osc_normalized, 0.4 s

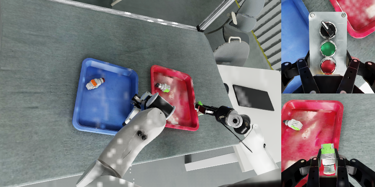R 398 -208 74, 60 10 -79, 0 -99 -13, 31. L 370 118 93, 27 -25 -93, -66 -75 1, 69. Camera 127 503 748, 39 -47 -79, -17 -88 44

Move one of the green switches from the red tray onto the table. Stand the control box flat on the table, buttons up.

[-0.242, -0.082, 0.001, 0.008, 0.000, 0.343, 1.00, -0.186, -0.214, 0.001, -0.001, 0.002, -0.442, 0.35]
